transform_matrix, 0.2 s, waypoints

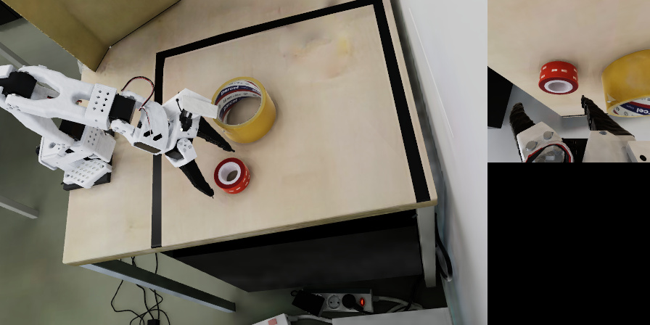R 245 -73 49, 57 -15 -81, 26 97 0, 65. Camera 481 -377 631, -30 43 -85, 94 -4 -35
matrix: -0.782 0.256 0.569 0.245 0.205 0.967 -0.152 -0.073 -0.589 -0.002 -0.808 0.049; gripper: 0.065

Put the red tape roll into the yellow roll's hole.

matrix: -0.857 0.256 0.447 0.247 0.226 0.967 -0.120 -0.071 -0.463 -0.002 -0.886 0.051; gripper: 0.066
